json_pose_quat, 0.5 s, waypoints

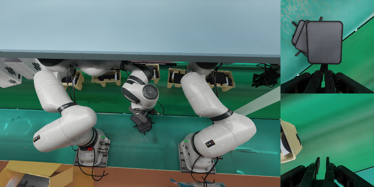R 379 -741 158, 0 0 -100, -34 -94 0, 20. L 197 -4 95, 13 6 -99, 61 78 12, 6. Camera -107 -3 919, 46 4 -89, 5 -100 -2
{"right": {"position": [0.379, -0.741, 0.158], "rotation": [0.001, 0.985, -0.174, 0.000], "gripper": 0.020}, "left": {"position": [0.197, -0.004, 0.095], "rotation": [0.053, 0.327, 0.942, 0.048], "gripper": 0.006}}

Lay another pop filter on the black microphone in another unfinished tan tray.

{"right": {"rotation": [0.001, 0.985, -0.173, 0.000]}, "left": {"position": [0.204, 0.000, 0.096], "rotation": [0.054, 0.262, 0.962, 0.045], "gripper": 0.000}}
